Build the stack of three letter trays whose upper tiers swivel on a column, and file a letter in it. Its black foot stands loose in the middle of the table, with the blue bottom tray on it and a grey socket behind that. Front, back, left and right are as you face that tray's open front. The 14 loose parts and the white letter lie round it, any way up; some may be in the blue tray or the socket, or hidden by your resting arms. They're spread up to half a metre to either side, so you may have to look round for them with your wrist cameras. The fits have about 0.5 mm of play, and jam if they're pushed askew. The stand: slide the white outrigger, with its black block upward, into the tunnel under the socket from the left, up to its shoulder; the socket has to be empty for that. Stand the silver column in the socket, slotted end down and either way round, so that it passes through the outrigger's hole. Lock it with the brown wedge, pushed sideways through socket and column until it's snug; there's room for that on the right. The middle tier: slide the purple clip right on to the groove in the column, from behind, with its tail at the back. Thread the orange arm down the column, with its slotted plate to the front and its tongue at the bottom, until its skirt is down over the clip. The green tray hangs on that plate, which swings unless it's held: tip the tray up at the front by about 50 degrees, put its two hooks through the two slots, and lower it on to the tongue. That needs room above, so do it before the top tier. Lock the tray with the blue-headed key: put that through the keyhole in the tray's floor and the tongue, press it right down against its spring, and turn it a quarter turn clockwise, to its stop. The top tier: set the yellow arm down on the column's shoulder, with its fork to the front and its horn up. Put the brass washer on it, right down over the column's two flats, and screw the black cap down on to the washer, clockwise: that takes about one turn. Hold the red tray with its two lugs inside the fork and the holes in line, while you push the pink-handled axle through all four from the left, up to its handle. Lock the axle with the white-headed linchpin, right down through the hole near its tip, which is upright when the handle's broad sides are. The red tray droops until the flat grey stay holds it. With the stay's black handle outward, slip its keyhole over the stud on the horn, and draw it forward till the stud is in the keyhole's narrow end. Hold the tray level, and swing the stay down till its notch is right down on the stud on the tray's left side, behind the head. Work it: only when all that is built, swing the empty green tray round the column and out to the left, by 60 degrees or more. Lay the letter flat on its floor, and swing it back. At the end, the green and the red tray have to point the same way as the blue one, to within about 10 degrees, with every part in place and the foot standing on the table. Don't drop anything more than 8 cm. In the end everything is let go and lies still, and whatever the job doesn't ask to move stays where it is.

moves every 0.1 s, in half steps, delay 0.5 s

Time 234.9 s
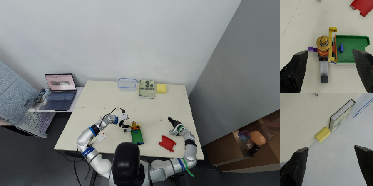C552 R562723354465546582424435504060e567682277 L478709341571568518524500403059e418672296

R506502496511470463500 L493492491501496490500
R506502496511470463500 L493492491499494490500
R508502495509470465500 L492492493499494490500
R509504493509470465500 L493494491499496490500
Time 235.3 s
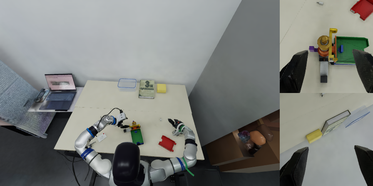C552 R563723354460548578414451485060e567682278 L476707340573565521527501404059e415672293

R513510487503470464500 L490494493499496490500
R515514481497470464500 L490494493499496492500
R522520474489470465500 L490494493499496492500
R527528466482472467500 L491496491499496492500
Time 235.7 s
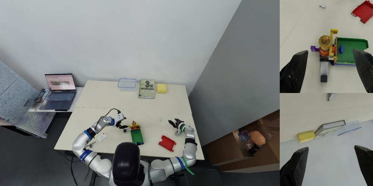C552 R563723353456552573410471467060e567682279 L474705339575561525530501405059e413672290

R531534460478474466500 L491496491499496492500
R533534458476474466500 L492496493499496492500
R533536456474474466500 L494496494499496492500
R536540453473474466500 L494498494499496492500
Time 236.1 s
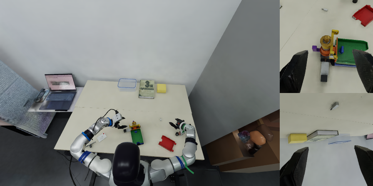C552 R565725351454560566414489450060e566682280 L472704339577558528533501406059e411672288

R538542449471476466500 L494498494498496494500
R538540451472476468500 L496498496498496494500
R531530464480484476500 L498500496496498496500
R528524470484486479500 L498502496496498496500
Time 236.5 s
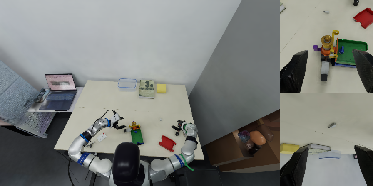C552 R569728346457574551422498437060e565681283 L470702338578555530535501406059e410672285

R526516474486488479500 L496502496496498496500
R524516474486486479500 L496502496496498496500
R522514478487488483500 L498502496
R517514481489490485500 L498504496496498496500
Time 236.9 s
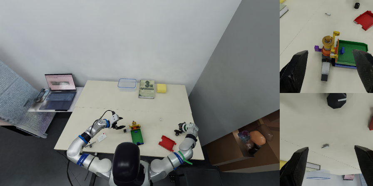C552 R573734339465587534432501427060e563679286 L469701338579552533537502407059e409671283

R519510485491492485500 L498504496
R519510483491492485500 L498502496
R517510483491490487500 L498502494
R517508485491490487500 L498502496498498496500
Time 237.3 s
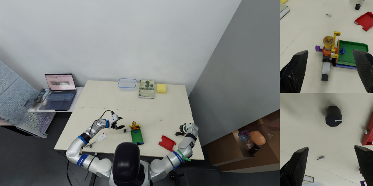C552 R576737335471593525438502421060e562679288 L468701338579552534538502408059e409671282

R515504491495494490500 L498502498
R513502493497498492500
R510498497
R508498497
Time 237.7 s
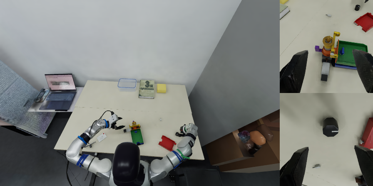C552 R578739332475595518442501418060e562679289 L468701338579551534539501408059e409671282

R510498497
R510498497
R508500499
R504500500
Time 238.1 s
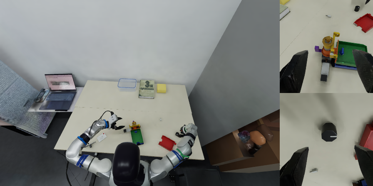C552 R578740331478596516445501417060e561679289 L468701338580550534539501408059e408671281

hold
hold
hold
R496516504498500502483
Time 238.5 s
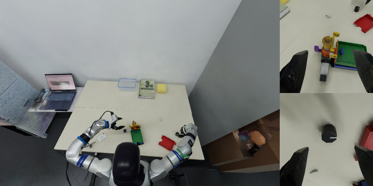C552 R579740331479597515445501417060e561679289 L468701337580550534539500408059e408671281

R494528506496500504483
R491530509498500506490
R493518514504502506500
R495512512504502504500
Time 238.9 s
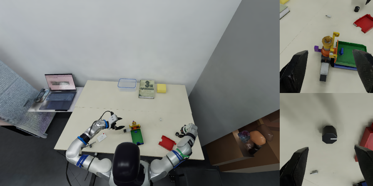C552 R580740331480597515445501417060e561680290 L468701337580550534539500408059e408671281

R495512508
R498508506
R500508504
R498510504
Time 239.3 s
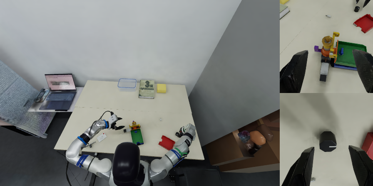C552 R579746331479597511446498416044e559685292 L468701337580550534539500408059e408671281

R496514506
R498510504
R500506502
hold
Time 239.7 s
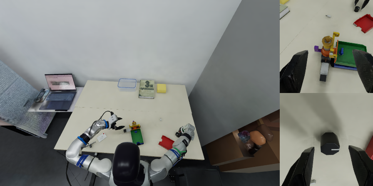C552 R578748332478597511446498416044e558690293 L468701337580550534539500408059e408671281

hold
hold
hold
R500500498500502502460
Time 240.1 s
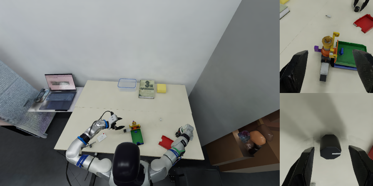C552 R577751332478597512446498416044e556694293 L468701337580550534539500408059e408671281

R502500498500500500460
R502500500500500500471
R502500500500500500475
R502500500500500500475
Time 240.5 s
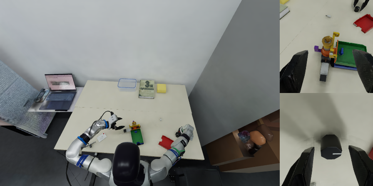C552 R577751333478597512446498416044e556694293 L468701337580550534539500408059e408671281

R500500500500500500475
hold
hold
hold
